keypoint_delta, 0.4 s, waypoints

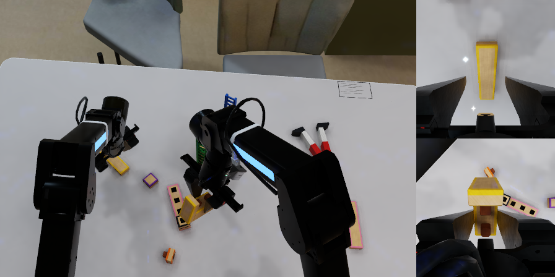R -9 833 317, -24 92 -30, -66 7 75, 31. L -254 976 512, -17 97 18, -71 1 -70, 58. Camera 1023, 1 86 50, 100 -1 0

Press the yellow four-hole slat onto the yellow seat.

R500500500479503523521498476 L499503500495499494501501501
